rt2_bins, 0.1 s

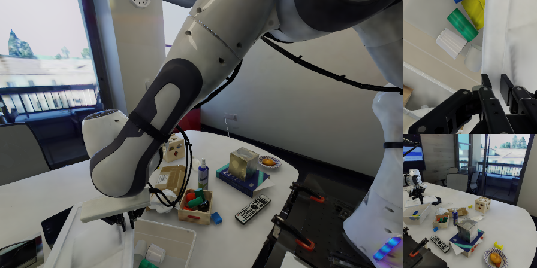R 548 378 159, 0 -1 -100, 48 88 -1, 18. Camera 160 495 590, 61 -70 -37, -76 -66 0

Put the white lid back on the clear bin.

0 128 123 128 128 128 150 232
